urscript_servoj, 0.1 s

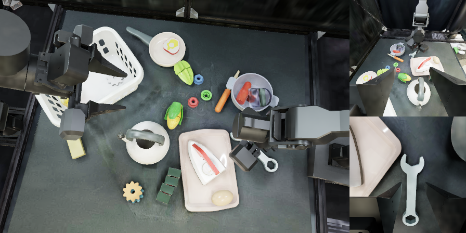R joints 6 91 43 -38 4 37, 22 -221 33, 7 8 -99, 77 -64 0, 40. L joints -3 68 69 -32 0 0, 37 102 298, 9 -85 -52, -100 -10 -1, 59. Camera -115 -6 712, 27 1 -96, 10 -100 2
servoj([0.0970, 1.5838, 0.7575, -0.6570, 0.0620, 0.6423]) # right
rq_move(136) # right
servoj([-0.0503, 1.1951, 1.2028, -0.5506, -0.0062, 0.0055]) # left
rq_move(79) # left

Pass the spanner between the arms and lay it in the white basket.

servoj([0.0940, 1.5980, 0.7499, -0.6340, 0.0574, 0.6493]) # right
servoj([-0.0706, 1.1697, 1.1262, -0.4175, -0.0085, 0.0019]) # left
rq_move(78) # left
